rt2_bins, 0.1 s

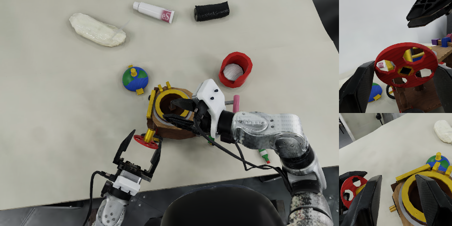R 292 19 202, 48 83 -30, 80 -55 -24, 37. L 246 81 156, 80 -53 28, -46 -85 -26, 60. Camera 94 49 686, 37 -5 -93, -13 -99 0

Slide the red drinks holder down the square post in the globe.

0 124 129 131 132 132 142 139 129 127 132 133 116 133 194
